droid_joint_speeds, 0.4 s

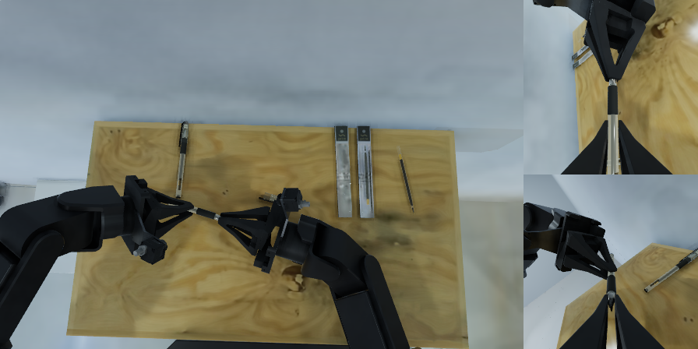R joints -20 2 21 -68 -55 46 35, 449 71 108, 28 96 -1, 80 -25 -54, 6. L joints 39 -39 -41 85 -18 -59 21, 464 136 112, 20 -80 -56, -79 21 -58, 10. Camera 364 10 816, 22 1 -98, 2 -100 0

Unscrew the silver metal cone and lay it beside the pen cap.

[-0.13, 0.18, 0.18, -0.26, 2.34, 0.18, -1.93, 1.00, 0.00, 0.00, -0.01, -0.01, 0.00, 0.01, 0.01, 1.00]
